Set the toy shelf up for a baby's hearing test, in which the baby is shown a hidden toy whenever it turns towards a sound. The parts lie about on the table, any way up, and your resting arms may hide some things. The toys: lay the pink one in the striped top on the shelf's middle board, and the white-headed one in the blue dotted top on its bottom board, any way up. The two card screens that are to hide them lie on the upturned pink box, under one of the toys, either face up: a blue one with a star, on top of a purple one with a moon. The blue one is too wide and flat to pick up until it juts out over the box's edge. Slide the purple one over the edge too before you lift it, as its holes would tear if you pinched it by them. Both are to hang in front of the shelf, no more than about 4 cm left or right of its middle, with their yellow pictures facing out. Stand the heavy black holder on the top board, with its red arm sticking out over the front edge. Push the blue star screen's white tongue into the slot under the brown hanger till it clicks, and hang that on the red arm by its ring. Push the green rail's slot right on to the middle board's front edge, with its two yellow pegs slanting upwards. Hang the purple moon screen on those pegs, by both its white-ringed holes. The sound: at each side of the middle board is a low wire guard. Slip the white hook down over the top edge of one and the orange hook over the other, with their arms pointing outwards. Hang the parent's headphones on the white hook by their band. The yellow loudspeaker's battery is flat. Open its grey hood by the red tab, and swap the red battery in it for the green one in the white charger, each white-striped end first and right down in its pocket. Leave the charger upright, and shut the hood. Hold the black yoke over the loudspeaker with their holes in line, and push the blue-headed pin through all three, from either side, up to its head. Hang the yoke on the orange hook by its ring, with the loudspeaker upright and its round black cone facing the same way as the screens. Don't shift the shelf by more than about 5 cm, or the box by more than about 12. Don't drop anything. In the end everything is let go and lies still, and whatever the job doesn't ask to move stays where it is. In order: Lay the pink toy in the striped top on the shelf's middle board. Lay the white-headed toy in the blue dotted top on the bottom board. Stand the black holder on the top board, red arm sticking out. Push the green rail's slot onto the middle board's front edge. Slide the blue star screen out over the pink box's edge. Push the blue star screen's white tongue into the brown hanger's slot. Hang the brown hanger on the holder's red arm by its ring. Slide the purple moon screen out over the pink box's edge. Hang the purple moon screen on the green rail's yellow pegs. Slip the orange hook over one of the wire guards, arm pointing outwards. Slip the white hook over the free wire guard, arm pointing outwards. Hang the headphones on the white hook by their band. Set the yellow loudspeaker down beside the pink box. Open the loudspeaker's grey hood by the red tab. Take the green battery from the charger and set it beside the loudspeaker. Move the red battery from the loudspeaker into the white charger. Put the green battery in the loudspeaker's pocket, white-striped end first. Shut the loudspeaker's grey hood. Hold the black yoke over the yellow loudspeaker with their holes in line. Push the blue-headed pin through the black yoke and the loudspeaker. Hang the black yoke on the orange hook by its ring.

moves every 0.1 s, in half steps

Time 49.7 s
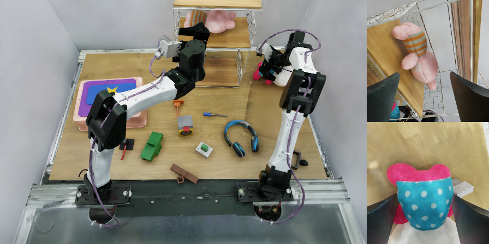C561 R598712435460578547540469586082 L510637415482500598526403505082

R500498510502504496500
R500500506
R498500504
hold
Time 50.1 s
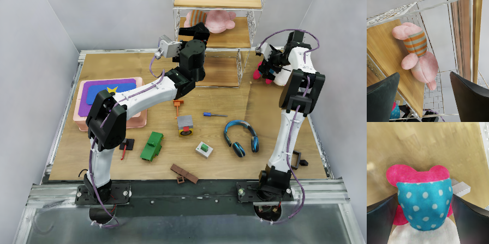C561 R598712436462579549541467585082 L510637415482500598526403505082

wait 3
R498500496
R500500496
R498500496
R498500496
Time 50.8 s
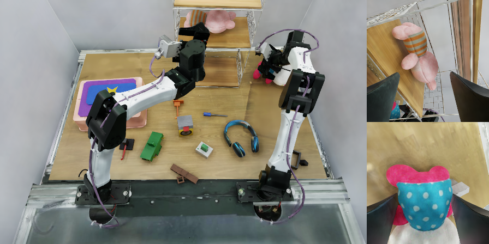C561 R598712437462579549541467585082 L510637415482500598526403505082

R498500496500500500460
R500498496500500500460
R500498496500500500460
R500496496500500500460
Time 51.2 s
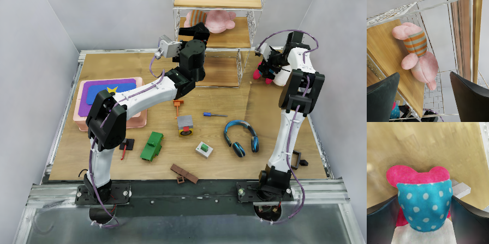C561 R598713437462579549541466585073 L510637415482500598526403505082

R500494496500500500460
R500494496500500500460
R500494496
R500494496
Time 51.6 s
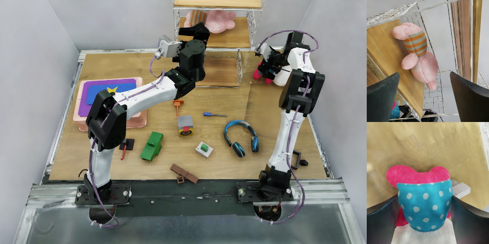C561 R598712437462578549541466585073 L510637415482500598526403505082

R500496496
R500496496
R500496498
hold
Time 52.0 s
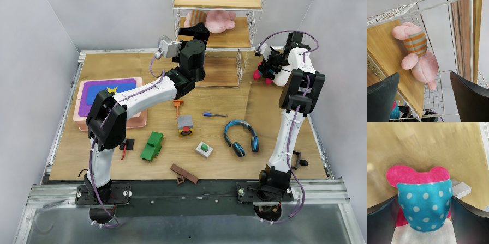C561 R598712436462579549541466585073 L510637415482500598526403505082

hold
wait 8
R500478502 L477488487
R500460502 L451476474
R500444504 L430464463
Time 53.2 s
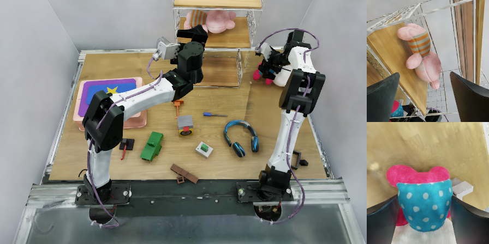C561 R598711435462580547541469586073 L508639414482501598527404506082

R506434504504500500490 L420460456504502496500
R510434500504502502490 L414472458504502494500
R510440492502502504490 L416498462
R507464478498502508490 L424516466
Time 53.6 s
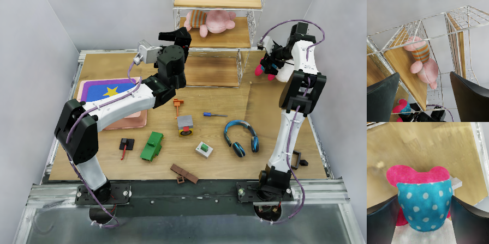C561 R597702434461580546541471586073 L493634404482501598527404506082

R510480466495504512490 L430522467504502496500
R514490459495504516490 L430524467506502494500
R510494452495506518490 L426516466508502492500
R504494454497506520490 L426508464508502492500
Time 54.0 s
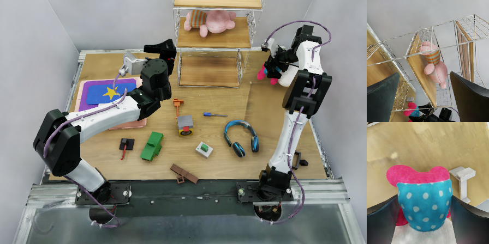C561 R599703426459581541545479587073 L481641397482503598529405508082

R498498456497504520490 L426502464508502492500
R488490451497504520490 L453494478508502492500
R483486441497506520490 L478492493506502492500
R471474433499504518490 L500494506506502494500
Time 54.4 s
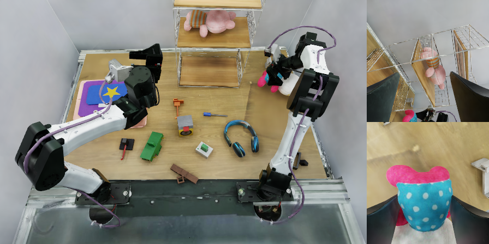C561 R598704414453581535549491587073 L473640393481501598526404506082

R463460434503504514490 L506504510
R466454458510502508490 L506506510
R460452466514500503490 L506508510
R453456470516500499490 L504510510
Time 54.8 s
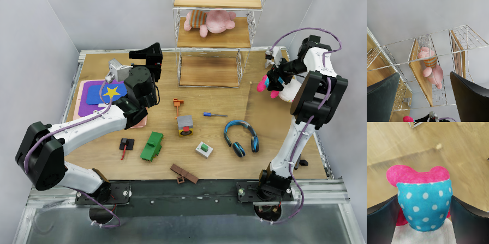C561 R593697403452581535551493586073 L473639393482499598525403504082

R450464466514498499490 L504512508
R439458471520496493490 L502510506
R437454481527494487490 L502504502
R441462485527494483490
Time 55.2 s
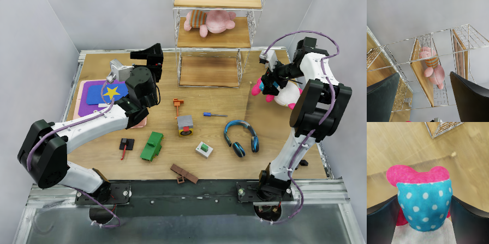C561 R583690394453580537548488587073 L473640394482499598525403504082

R438462499533492480490
R437464509537492478490
R447476515535494480490
R443474525539496480490
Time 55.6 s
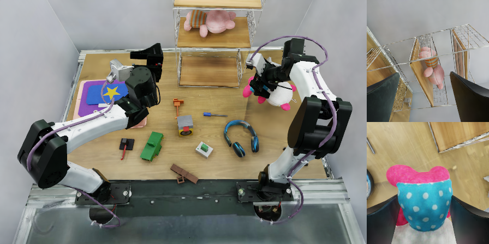C561 R572684389457579544540473588072 L473640394482499598525403504082

R440472537545496482490
R430474545549496484490
R421468550553494489490
R447470554544498492490
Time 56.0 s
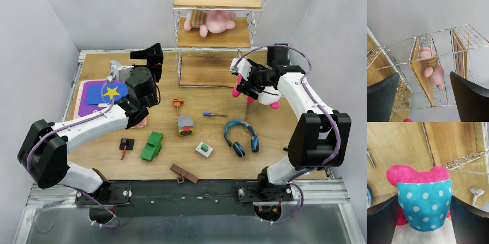C561 R560682389458574553531457585072 L473640394482499598525403504082

R447470557544498496490
R441470559546498500490
R445478551540498500490
R428478549542496504490
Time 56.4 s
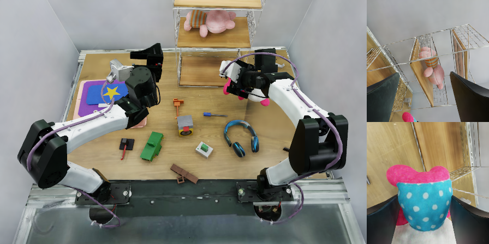C561 R551682392457568560527446580072 L473640394482499598525403504082

R425472550544496506490
R434474549542498508490
R424478544540494510490
R422482546539496512490
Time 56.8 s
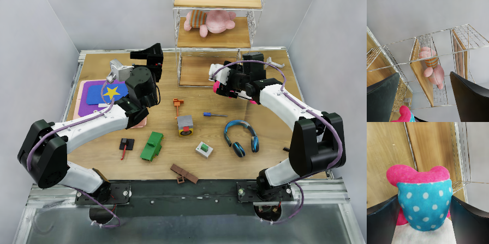C561 R540681394452559565524438574072 L473640394482499598525403504082

R416488544537494514490
R406496537535492516490
R408500534535492518490
R413498528533494520490
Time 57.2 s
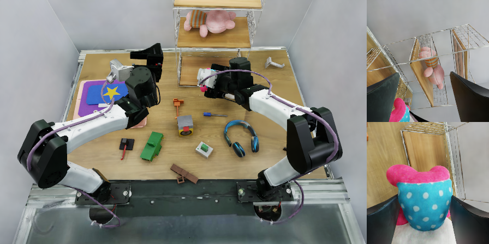C561 R527682395445550567522431569072 L473640394482499598525403504082

R435490527529496517490
R445484525529498517490
R453482524527498517490
R453488518523498515490
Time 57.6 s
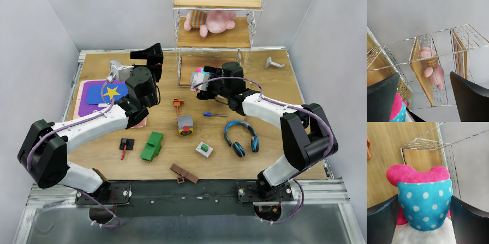C561 R519682396440542568523427565072 L473640394482499598525403504082

R455494516521498515490
R463494514519500513490
R469496515517500513490
R471496515515500511490
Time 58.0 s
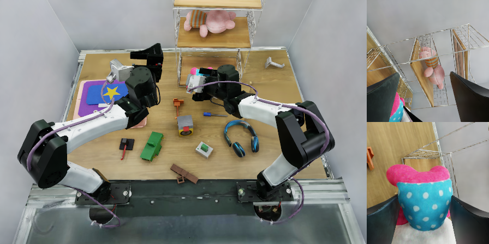C561 R514682395437537568523426563072 L473640394482499598525403504082

R473496515515500511490
R473498513515500511490
R475498511513500511490
R481498511514502509490
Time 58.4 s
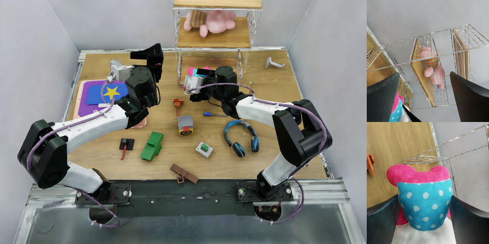C561 R511682395435535567523425561072 L473640394482499598525403504082

R487498513512502509490
R491498514512504509490
R493502514510504506490
R493502514510504506490
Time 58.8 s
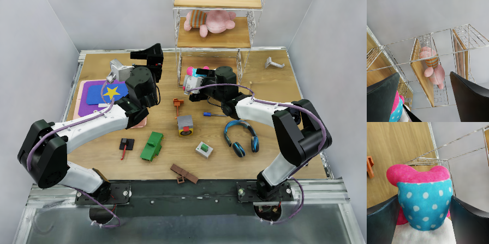C561 R510681396435533568524424560072 L473640394482499598525403504082

R493504512510504506490
R493500512508502506490
R494488510510502506490
R493472512512502507490
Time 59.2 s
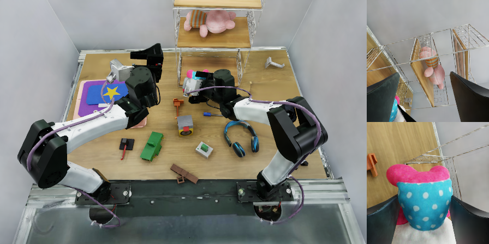C561 R510686396435535568524425562072 L473640394482499598525403504082

R494466510514500507490
R496476506510500504490
R498484504506500502490
R500492502
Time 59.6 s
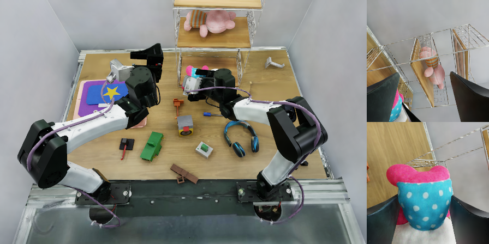C561 R509682397435529570527422557072 L473640394482499598525403504082

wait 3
R501508528
R501516556500500500490
R502528580
R502530592502500502490
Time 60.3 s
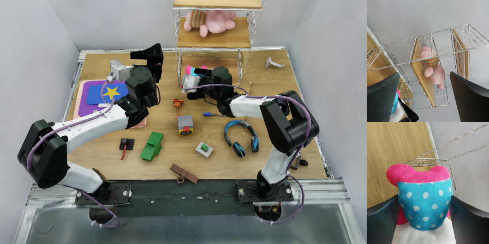C561 R509687403436532570527424559072 L473640394482499598525403504082

R506522592
R502510590506498502490
R500500590508496502490
R500496588508496502490
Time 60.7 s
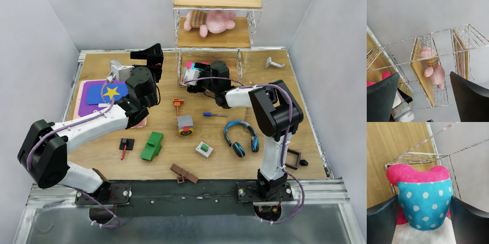C561 R510693416437532571529425559072 L473640394482499598525403504082

R504500582506496500490
R504504572504496498490
R505506554504494498490
R506510542502494498490
